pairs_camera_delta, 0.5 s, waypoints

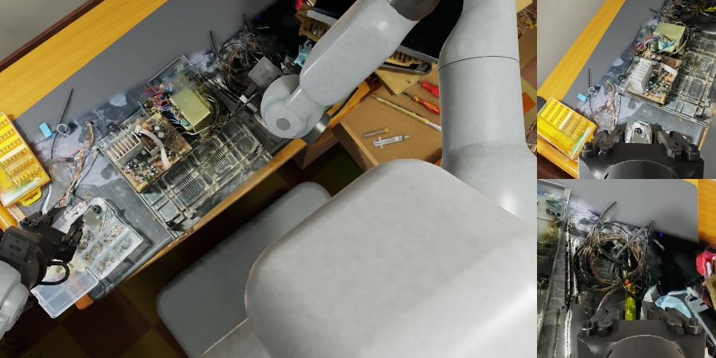R 25 -200 1289, -5 -28 96, 65 -74 -18, 26. L -326 58 1071, 10 -34 93, 90 43 6, 31. Camera 1266, 0 -18 -98

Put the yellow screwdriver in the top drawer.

R: position x=-1 y=-1 z=+14 rotation rx=+0.0 ry=-0.1 rz=-0.5 grip=-26 | L: position x=+0 y=+0 z=+0 rotation rx=+0.1 ry=+0.0 rz=+0.0 grip=+1
